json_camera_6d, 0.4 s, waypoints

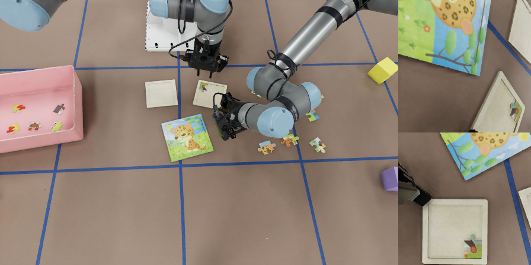R 20 -205 902, -5 41 91, -98 -19 4, 40. L 81 -84 918, -37 -20 91, -36 -87 -33, 0. Camera 815, 4 -41 -91
{"right": {"position": [0.020, -0.205, 0.902], "rotation": [-0.191, 0.890, -0.414, -0.980, -0.193, 0.037], "gripper": 0.040}, "left": {"position": [0.081, -0.084, 0.918], "rotation": [-0.858, 0.450, -0.249, -0.360, -0.871, -0.334], "gripper": 0.000}}

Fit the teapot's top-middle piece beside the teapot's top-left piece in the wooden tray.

{"right": {"position": [-0.100, -0.142, 0.872], "rotation": [-0.482, 0.788, -0.383, -0.875, -0.458, 0.158], "gripper": 0.039}, "left": {"position": [0.081, -0.084, 0.918], "rotation": [-0.858, 0.449, -0.249, -0.359, -0.871, -0.334], "gripper": 0.000}}
